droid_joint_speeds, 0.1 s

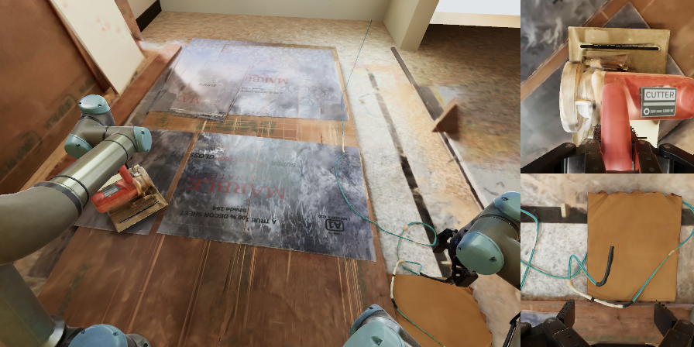R joints 44 -119 128 -100 -90 -135, 294 -507 202, 0 0 -100, -100 0 0, 88. L joints 94 -75 93 -114 -83 -41, 597 606 194, 8 14 -99, -71 70 4, 30. Camera -79 13 974, 67 5 -75, 9 -100 2

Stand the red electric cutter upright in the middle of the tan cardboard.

[0.00, 0.00, 0.00, 0.00, 0.00, 0.00, 0.00, 0.00, 0.01, -0.01, 0.00, 0.00, 0.00, 1.00]
